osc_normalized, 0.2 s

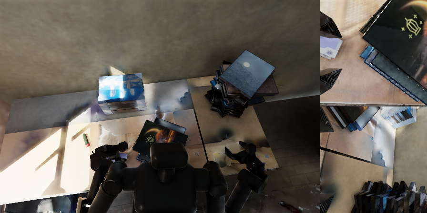R 264 -450 306, 75 30 -59, 36 -93 -2, 103. L 207 275 171, 9 -36 -93, -96 -27 1, 58. Camera -101 36 1538, 46 -1 -89, 1 -100 1

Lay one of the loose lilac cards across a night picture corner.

[0.000, 0.000, 0.000, 0.000, 0.000, 0.000, -1.00, 0.000, 0.000, -0.033, -0.001, -0.002, -0.027, -0.82]
